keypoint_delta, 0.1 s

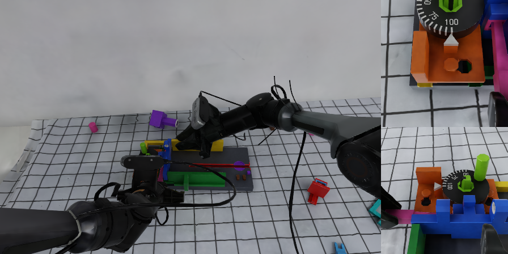R -41 477 402, -86 50 3, 4 2 100, 22. L -98 519 290, 5 75 66, 100 -1 -6, 12. Camera 577, -3 72 69, 100 4 0

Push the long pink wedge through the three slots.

R503496500501501508501499499 L499500509489500501512500500
